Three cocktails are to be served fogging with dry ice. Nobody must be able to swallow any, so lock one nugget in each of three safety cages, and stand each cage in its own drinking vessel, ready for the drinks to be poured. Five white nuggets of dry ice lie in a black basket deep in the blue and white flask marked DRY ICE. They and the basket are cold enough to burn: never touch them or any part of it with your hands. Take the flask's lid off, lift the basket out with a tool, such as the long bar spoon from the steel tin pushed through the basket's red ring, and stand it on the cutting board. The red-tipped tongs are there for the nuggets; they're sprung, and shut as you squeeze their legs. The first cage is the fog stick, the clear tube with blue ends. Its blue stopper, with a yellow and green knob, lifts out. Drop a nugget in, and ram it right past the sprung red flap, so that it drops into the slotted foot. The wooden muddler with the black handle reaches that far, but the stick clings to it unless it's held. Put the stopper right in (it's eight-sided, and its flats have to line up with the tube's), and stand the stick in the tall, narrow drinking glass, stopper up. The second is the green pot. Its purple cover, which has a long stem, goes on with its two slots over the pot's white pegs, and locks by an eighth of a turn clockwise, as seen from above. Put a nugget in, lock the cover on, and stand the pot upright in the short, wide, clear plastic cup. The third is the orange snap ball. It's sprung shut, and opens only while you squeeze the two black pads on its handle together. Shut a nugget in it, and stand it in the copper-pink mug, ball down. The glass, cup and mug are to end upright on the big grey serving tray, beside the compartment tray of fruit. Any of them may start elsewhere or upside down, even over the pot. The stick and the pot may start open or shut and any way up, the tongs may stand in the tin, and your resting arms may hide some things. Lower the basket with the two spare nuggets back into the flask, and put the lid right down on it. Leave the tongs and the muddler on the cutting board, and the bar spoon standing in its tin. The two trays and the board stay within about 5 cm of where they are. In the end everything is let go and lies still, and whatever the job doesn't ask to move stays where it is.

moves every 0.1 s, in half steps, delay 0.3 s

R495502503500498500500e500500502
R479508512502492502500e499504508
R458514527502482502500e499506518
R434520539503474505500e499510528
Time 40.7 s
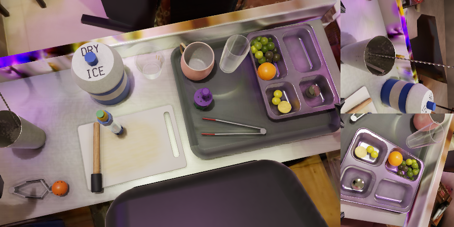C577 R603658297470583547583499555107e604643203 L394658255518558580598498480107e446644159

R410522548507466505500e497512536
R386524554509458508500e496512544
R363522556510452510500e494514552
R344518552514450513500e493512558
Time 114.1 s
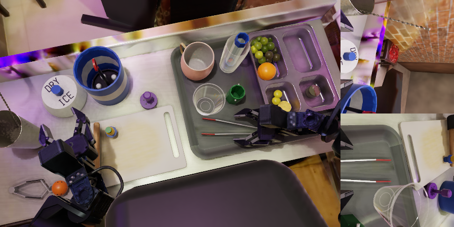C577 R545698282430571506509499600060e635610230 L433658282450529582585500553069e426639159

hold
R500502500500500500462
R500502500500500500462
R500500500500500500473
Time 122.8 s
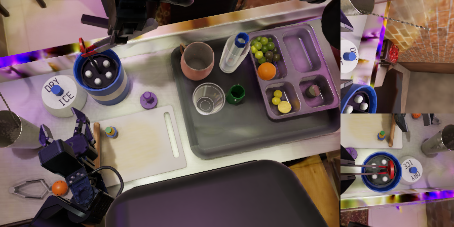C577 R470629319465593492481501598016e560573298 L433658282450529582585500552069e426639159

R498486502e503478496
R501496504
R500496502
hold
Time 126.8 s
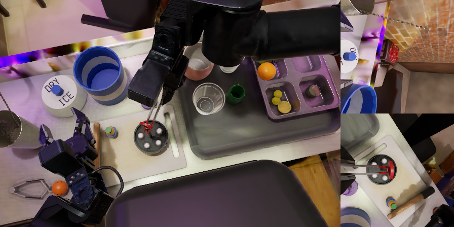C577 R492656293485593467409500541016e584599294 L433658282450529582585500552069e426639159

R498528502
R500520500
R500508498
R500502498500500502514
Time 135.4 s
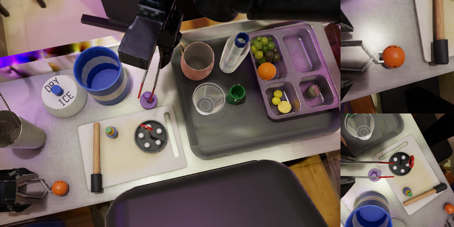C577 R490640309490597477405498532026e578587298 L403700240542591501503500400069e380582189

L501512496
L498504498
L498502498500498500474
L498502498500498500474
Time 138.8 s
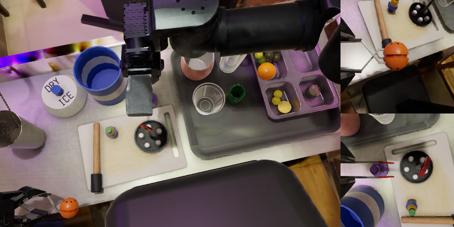C577 R481665304497600504401498490026e569600296 L421675233549585521492528404047e386557179

R499506496
hold
hold
hold
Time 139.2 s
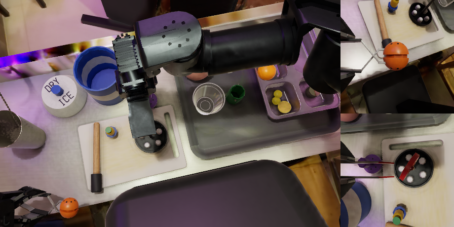C577 R479671301497600508402499481026e566605295 L421675233549585521492528404047e386557179

R503514496
R503524492
R504522491
R504520491498500498500
R504524491
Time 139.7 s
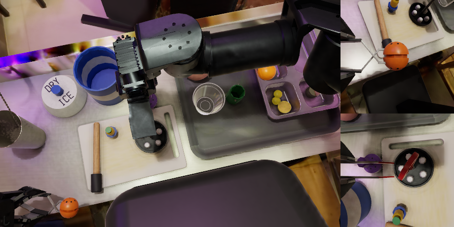C577 R479673300497600508402498481026e566606295 L421675233549585521492528404047e386557179

R504530489
R501522492
R502520490
R500524490
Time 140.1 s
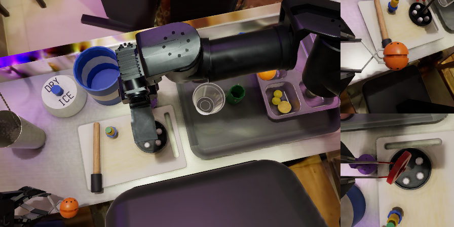C577 R480677299498600508402499481026e566608294 L421675233549585521492528404047e386557179

R500518490
R501512492
R501512494
R501510494
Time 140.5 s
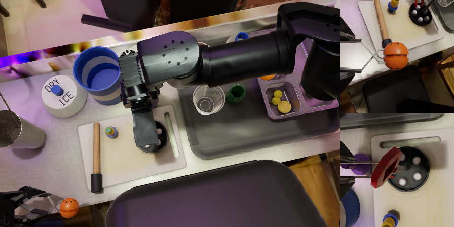C577 R480681297498600508402499481026e566610293 L421675233549585521492528404047e386557179

R501504496
R498502498500500498490
R498500498
R498500500500500500486
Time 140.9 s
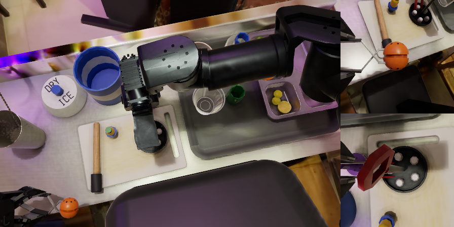C577 R481682297498600508402499481026e566610293 L421675233549585521492528404047e386557179

R500500502500500500489
R500500500500500500490
R500500500500500500490
R500494502
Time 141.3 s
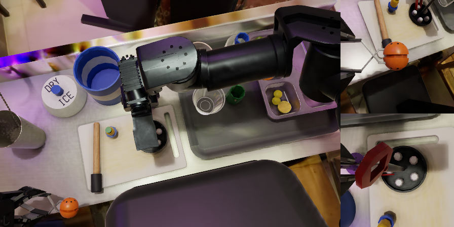C577 R480682296498600508402500481021e565610293 L421675233549585521492528404047e386557179

R500486502
R499460506
R498440510
R494420519499504504490
R492412523495506505490
R487402528490514508490
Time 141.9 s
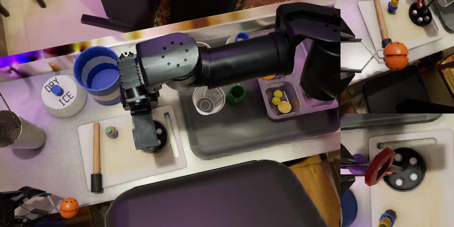C577 R480676297499600507402500481021e566608294 L421675233549585521492528404047e386557179

R484398532486520512490e508448514
R481394535481526515490e510446514
R483392539481528515490
R486414532486522512490
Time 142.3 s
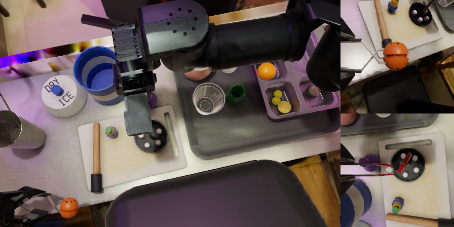C577 R478658299494600498401494490021e567601296 L421675233549585521492528404047e386557179

R490438523490514508490
R496468511495506503490e501476504
R499488506e502480502
R501498504
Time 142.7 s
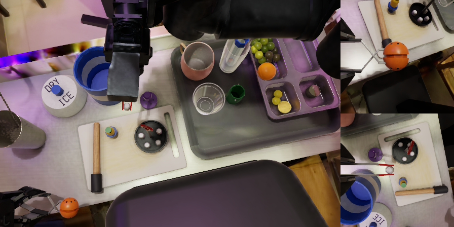C577 R475641305485598488401486506021e568595298 L421675233549585521492528404047e386557179

hold
hold
hold
L507500516505502497500e496510499
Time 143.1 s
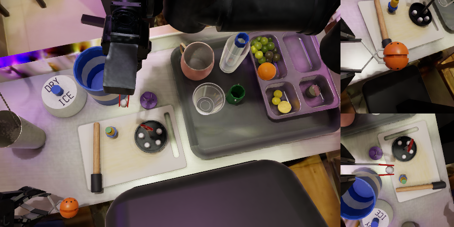C577 R475640305485598488401485506021e568592298 L421675233549585521492528404047e386558179

L528494556520510491500e488538500
L556484606539518485500e479570506
L582466648555526480500e472596519
L603444668563532477500e472612540
L615420670567536478500e478610561
L618404652565538479500e485596579
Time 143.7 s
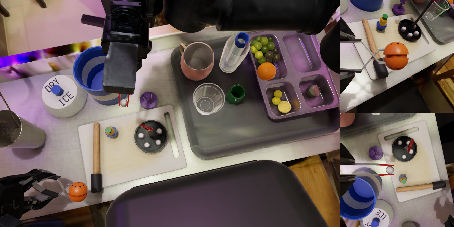C577 R475640306485598488401485507021e568592298 L431671252559573534485551416047e383569182

L611400624558538484500e493576584
L589412592547530488500e498552575
L555440555530518493500e501528549
L521476520511508498500e500510522
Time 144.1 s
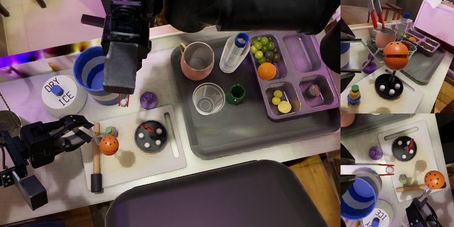C577 R475640306485598488401485507021e568592298 L455654282578546542477584452047e379587193

L503496505
hold
hold
hold
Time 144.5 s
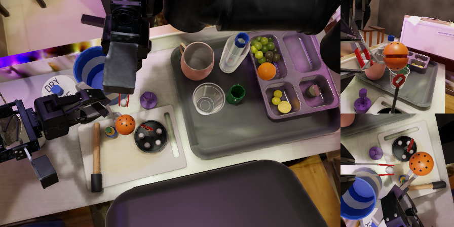C577 R475640306485598488401485507021e568592298 L461647289583538541476591465047e379592201

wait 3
R517500507487514506490e527508497
R558500527462546517490e584524487
R597500547449570523490e629534473
R596504544459560515490e611528470
R549506519481526505490e552514481
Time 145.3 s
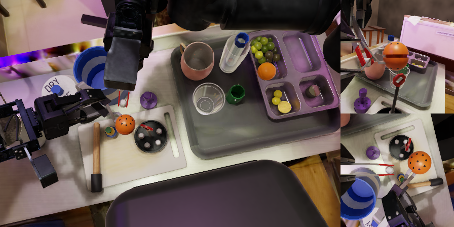C577 R479639307476595478404481522021e574594297 L462647289583538541476591465047e379592201

R510504500496504501490
R499500496
hold
hold
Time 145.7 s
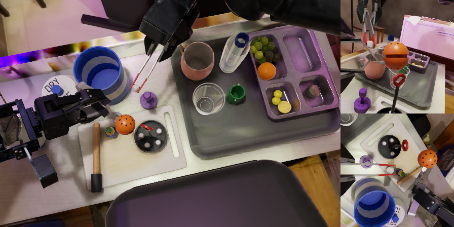C577 R491640313464588470415482550021e589598293 L462647289583538541476590465047e379592201

R500500488498502502490e505510497
R500504465493506503490e517528487
R507506442489512506490e527546476
R513504429489514506490e534554470
R518502436489514504490e532550467
R513502454491508502490e523536476
